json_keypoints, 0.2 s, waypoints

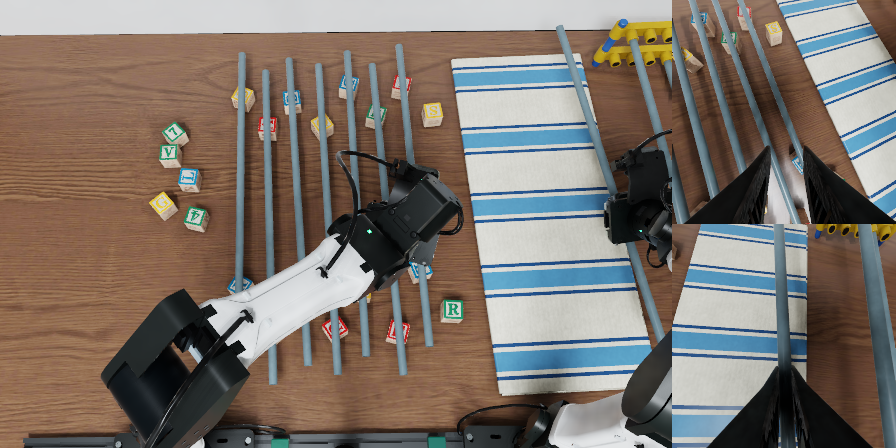R 361 -410 96, 60 1 -80, 13 -99 9, 12. L 321 -79 127, 52 -27 -81, -33 -94 10, 31. Camera 17 31 925, 35 0 -94, -1 -100 0
{"right": {"points": [289.1, -410.5, 192.1, 358.5, -394.0, 94.3, 362.7, -425.6, 97.3]}, "left": {"points": [259.5, -46.4, 225.0, 312.8, -102.7, 130.0, 330.0, -54.6, 124.9]}}

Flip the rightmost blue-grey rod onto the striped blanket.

{"right": {"points": [286.1, -428.6, 150.5, 352.2, -423.8, 50.0, 352.9, -443.8, 51.5]}, "left": {"points": [259.4, -78.8, 197.2, 326.0, -121.2, 103.2, 330.6, -70.3, 97.6]}}
